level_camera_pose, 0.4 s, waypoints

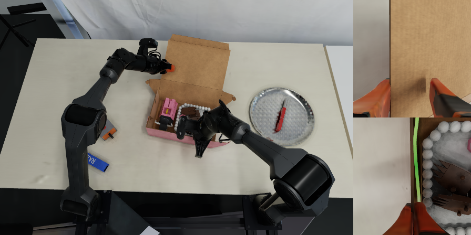R 73 800 232, -17 99 1, 21 2 98, 3. L -39 778 526, 68 66 31, 72 -56 -41, 39. Camera 885, 0 93 37, 100 0 0
R518700308483599501521502598003 L490695381568566531572444459039

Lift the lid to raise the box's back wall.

R518700309484599501520503598000 L490689369570565530559471425040
